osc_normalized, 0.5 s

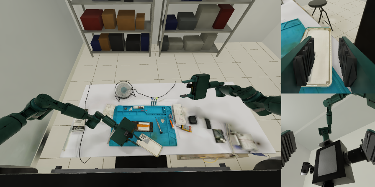R 450 -252 303, -29 94 20, -56 0 -83, 80. L 210 16 76, -46 -79 -41, -84 53 -7, 28. Base. Camera 61 -1 847, 56 0 -83, -1 -100 -1

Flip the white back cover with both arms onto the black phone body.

[0.000, 0.000, 0.000, 0.000, 0.000, 0.000, -1.00, 0.004, 0.012, -0.104, 0.001, -0.008, 0.001, 0.29, 0.000, 0.000, 0.000]
